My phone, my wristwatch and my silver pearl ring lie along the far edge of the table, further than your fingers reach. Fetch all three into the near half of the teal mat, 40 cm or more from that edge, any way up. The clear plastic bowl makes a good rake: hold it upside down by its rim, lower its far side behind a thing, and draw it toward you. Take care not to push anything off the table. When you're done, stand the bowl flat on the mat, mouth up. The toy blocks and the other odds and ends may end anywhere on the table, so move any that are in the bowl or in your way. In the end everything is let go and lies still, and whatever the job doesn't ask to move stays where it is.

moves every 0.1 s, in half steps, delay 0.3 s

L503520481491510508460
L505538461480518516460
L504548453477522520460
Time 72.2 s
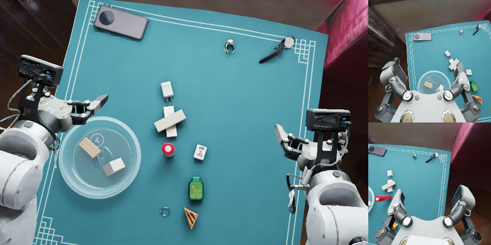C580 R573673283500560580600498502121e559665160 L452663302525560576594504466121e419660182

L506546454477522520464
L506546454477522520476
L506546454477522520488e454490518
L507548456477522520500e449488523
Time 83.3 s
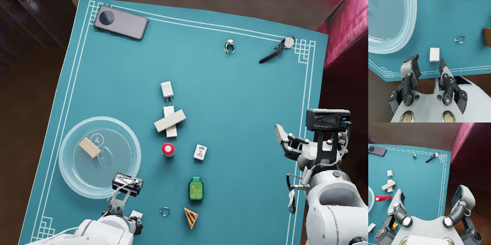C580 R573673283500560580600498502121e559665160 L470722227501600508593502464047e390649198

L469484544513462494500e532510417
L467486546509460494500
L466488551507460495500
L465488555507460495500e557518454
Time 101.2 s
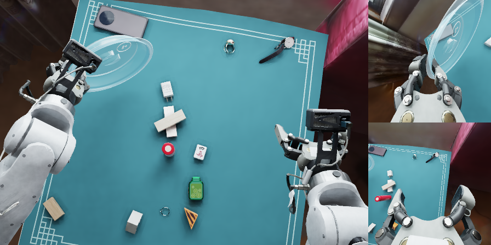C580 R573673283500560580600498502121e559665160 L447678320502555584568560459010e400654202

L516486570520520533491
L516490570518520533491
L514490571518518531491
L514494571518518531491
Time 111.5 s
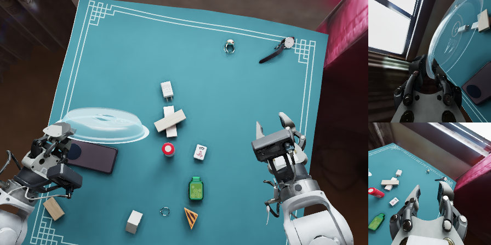C580 R552671287475533591588468535044e567660148 L442683278547519586533587463010e366624178

R460506515518476485500 L567480545499498482491
R460506517518476485500 L565480546499498482491
R463506519518476485500 L566482543499498482491
R463506521518476485500 L564482544499496482491
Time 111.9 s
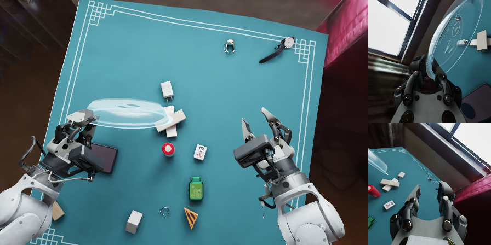C580 R543671290463524590578455544044e572660151 L456681286548517586542581460010e374635181

R465506522516478487500 L560482540497496484491
R471504521512484490500 L549482536498498486491
R477502518511488492500 L540484532500498488491
R486500511505494495500 L522486521503498491491
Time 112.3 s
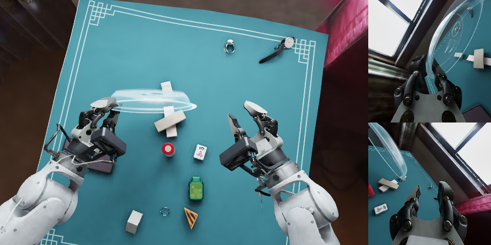C580 R533671294449516584563440550044e577659159 L470680294549515586552574457010e384646186

R490502512 L519486517501498494491
R488502514 L518488519501498494491
R486502515 L520484519503498493491
R488502512 L515486516503498493491
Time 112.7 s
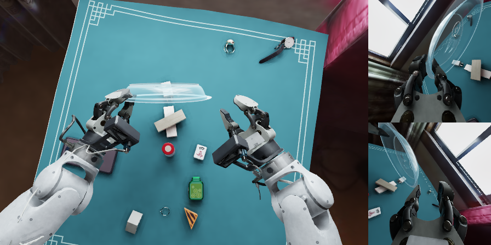C580 R529671296443513581557435550044e578659164 L477679298550514586557570456010e390650189

R490502510 L513486514
R490502510 L511486514501500496491
R492502510 L511486514501500496491
R492500510 L511486514501498494491
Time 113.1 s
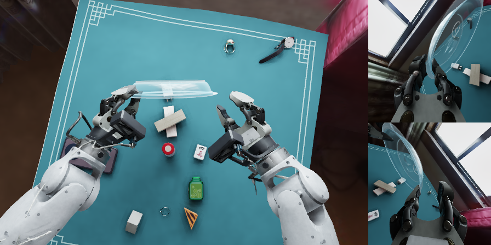C580 R527672299443514581556435550044e576660166 L481679300549513586559568456010e394652191

R493500507 L510486512
R497500505 L504486510
L499486506
L499488506
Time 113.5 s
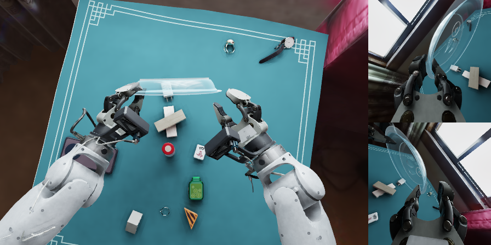C580 R525672300443514581556435550044e575660168 L483679301550513586560566455010e396653193

L499488506
L499488506
L499490504
L498492502
L498496502
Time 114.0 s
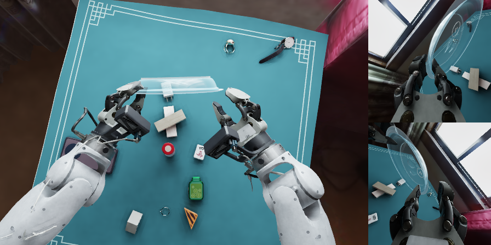C580 R525672301443514581556435550044e575661168 L483678302550513586561565455010e396653193

hold
hold
hold
hold
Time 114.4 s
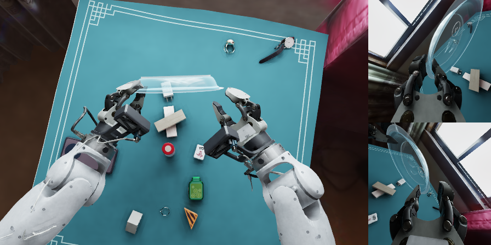C580 R525672301443514581556435550044e575661169 L483677302550512586561565456010e396653193

R490504512
R479506522
R483504517
R486502515
R487504517
R485502517
R490502512
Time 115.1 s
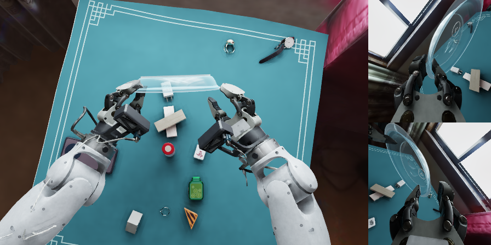C580 R522673304443514581556434550044e573661172 L483677302550512586561565456010e396653193

R492502510500498500486
R492502512500498500486
R492500512500498500491
R492500512
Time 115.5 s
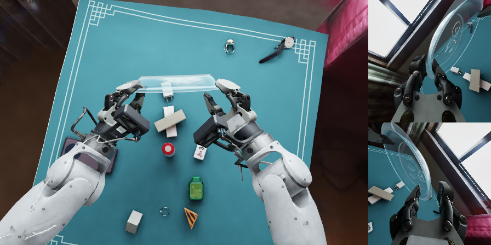C580 R520674306443514581556434550044e571662174 L483677302550512586561565456010e396653193

R493500507
R494500503500500502469
R498500500500500502469
R498500498500500500481
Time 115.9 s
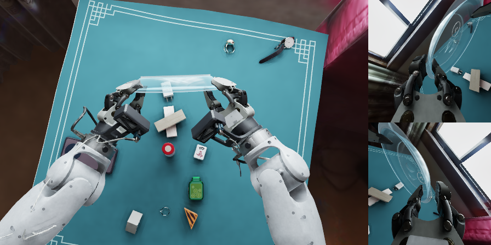C580 R519674309443514581556434551031e571662177 L483677303550512586561565456010e396653193

R500500498500500500491
R500500498500500500491
R500500498500500500491
hold
